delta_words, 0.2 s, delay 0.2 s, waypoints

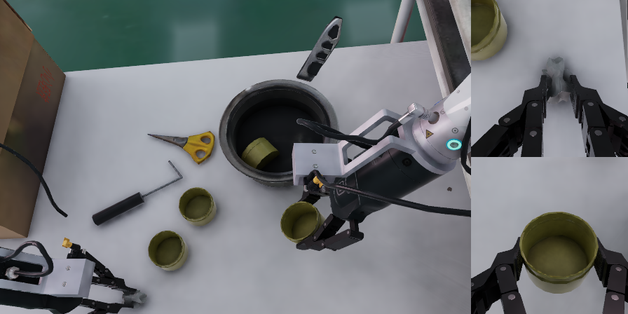R 10 607 188, -58 81 -10, 1 13 99, 62. L -291 678 98, 53 84 -4, -5 -1 -100, 21. Camera 701, -14 88 46, 99 15 0

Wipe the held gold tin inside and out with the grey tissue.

R down 1 tipaway 0 close 11 L right 5 away 6 tipaway 1 tipright 1 close 11
